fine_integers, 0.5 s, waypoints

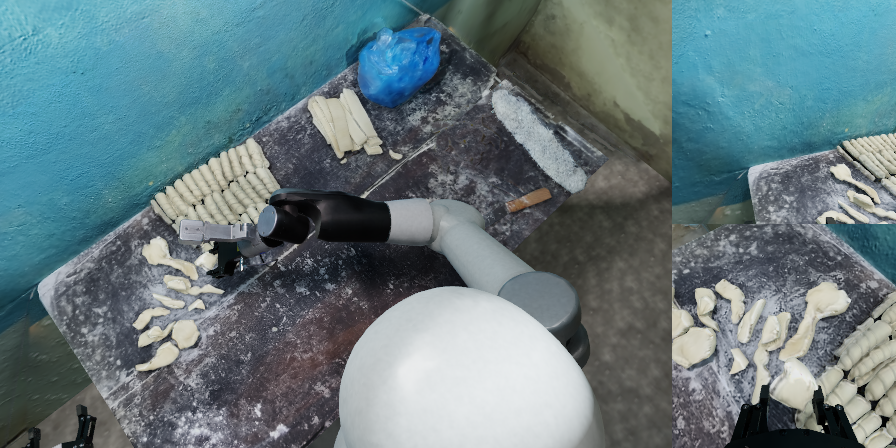R 517 84 99, 42 56 -71, 79 -61 -1, 41. L 395 432 249, 93 -25 -28, -26 -97 0, 69. Camera 133 59 1021, 27 -24 -93, -66 -75 0
51725,8397,9853,-23524,-11581,-9640,4103,39540,43207,24887,23774,-3118,17801,6940

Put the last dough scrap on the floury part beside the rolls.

53151,21272,9071,-23386,-11744,-9720,3800,39540,43207,24887,23777,-3119,17804,6940
